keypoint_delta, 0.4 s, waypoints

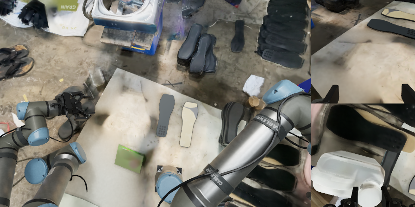R 471 721 90, 0 100 0, -99 0 -16, 36. L -370 947 224, 73 64 22, 29 0 -96, 87. Camera 1111, -4 97 23, 100 4 0

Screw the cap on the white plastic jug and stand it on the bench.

R499516500465500495536501506 L500500501500500494499500503
